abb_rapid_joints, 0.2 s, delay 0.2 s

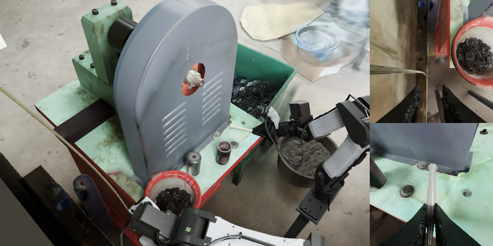R joints -29 86 20 25 -46 -28, 319 -264 53, 81 36 -47, 37 -93 -6, 12. L joints 25 70 65 -57 12 21, 281 311 195, 51 0 -86, 0 -100 1, 29. Camera 24 464 1006, 43 -46 -78, -73 -68 0
T_ROB_R: MoveAbsJ [-29.4,85.9,19.6,25.0,-45.7,-27.9], vmax, fine, tool0;
T_ROB_R: g_MoveTo 11.6;
T_ROB_L: MoveAbsJ [24.9,70.1,65.2,-56.6,12.4,20.9], vmax, fine, tool0;
T_ROB_L: g_MoveTo 29.3;

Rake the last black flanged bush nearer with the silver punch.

T_ROB_R: MoveAbsJ [-26.7,105.0,16.5,57.8,-45.8,-21.6], vmax, fine, tool0;
T_ROB_R: g_MoveTo 0.0;
T_ROB_L: g_MoveTo 29.7;
